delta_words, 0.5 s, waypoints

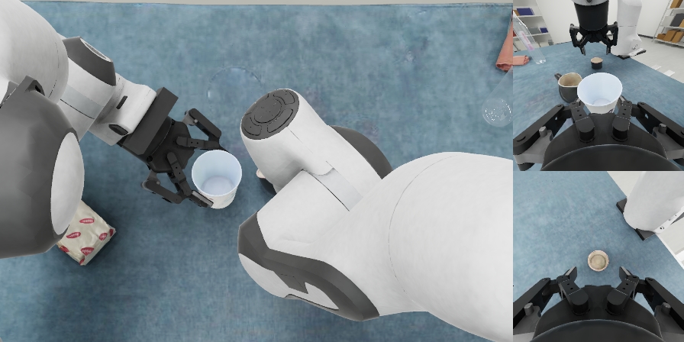R 138 919 210, 38 90 -22, -49 0 -87, 85. L -61 927 307, 76 52 -40, -48 2 -88, 62. Camera 1006, 0 94 33, 100 0 0

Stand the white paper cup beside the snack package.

R open 1 L left 5 up 4 near 5 tipnear 1 cw 1 tipleft 1 open 1
